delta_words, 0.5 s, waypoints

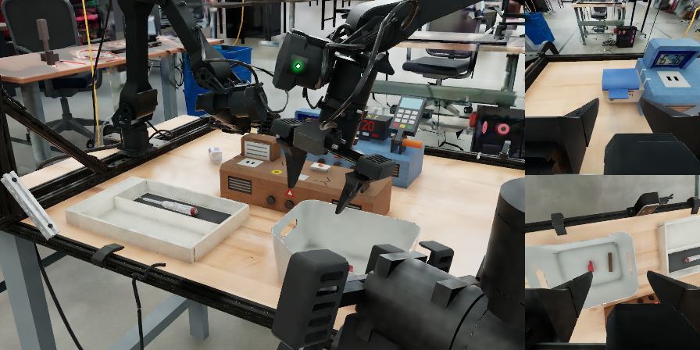R 77 298 650, -26 97 -3, -76 -18 63, 79. L -12 357 1139, 47 55 69, 84 -3 -54, 58. Camera 426, 0 38 92, 100 1 0

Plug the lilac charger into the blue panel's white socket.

R right 0 open 1 L left 9 up 12 near 14 tipnear 1 open 22
